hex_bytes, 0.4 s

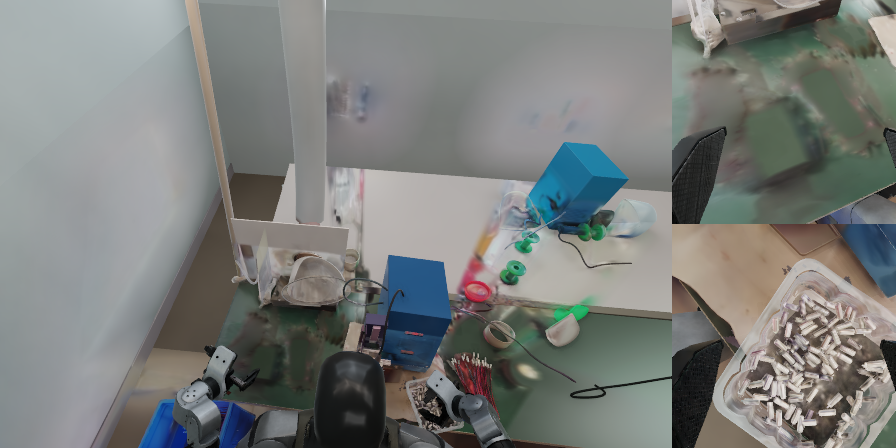R 277 951 221, -39 85 36, 69 1 72, 82. L -213 858 283, 42 59 69, 87 -5 -49, 82. Camera 1047, 2 75 66, 100 -3 0

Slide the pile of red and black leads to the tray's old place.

76F9007E192E70A61C000800800800800800800000
